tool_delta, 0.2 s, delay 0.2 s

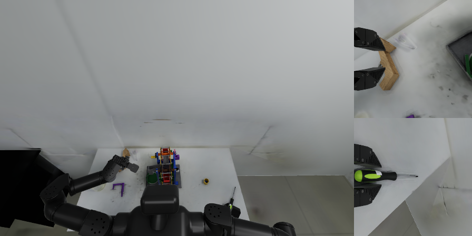R 407 1209 245, 35 66 66, 89 0 -46, 37. L -376 1105 528, -19 85 48, -45 36 -82, 37. Camera 1232, 2 74 67, 100 -2 0

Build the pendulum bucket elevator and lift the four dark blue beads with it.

R500499500500500500463 L500500500500500500501
